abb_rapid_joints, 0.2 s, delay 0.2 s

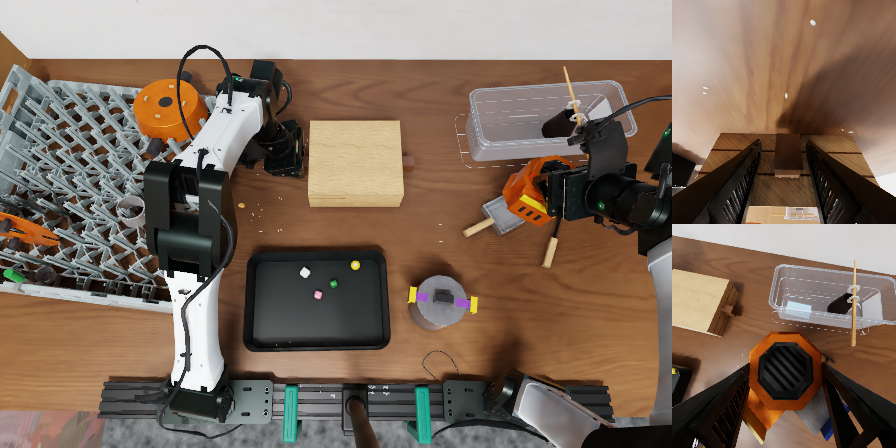R joints -19 77 67 -45 -21 -27, 344 -315 214, 62 15 -77, 23 -97 0, 68. L joints -10 137 113 -62 21 -100, 462 119 33, 0 -35 -94, 100 1 0, 44. Camera 64 35 789, 33 1 -94, 1 -100 0
T_ROB_R: MoveAbsJ [-19.0,77.3,67.1,-45.1,-20.8,-26.9], vmax, fine, tool0;
T_ROB_R: g_MoveTo 68.4;
T_ROB_L: MoveAbsJ [-9.7,137.1,113.0,-62.3,20.8,-100.4], vmax, fine, tool0;
T_ROB_L: g_MoveTo 43.5;

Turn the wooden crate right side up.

T_ROB_R: g_MoveTo 27.4;
T_ROB_L: MoveAbsJ [-9.9,137.2,113.4,-62.0,20.6,-100.4], vmax, fine, tool0;
T_ROB_L: g_MoveTo 44.7;
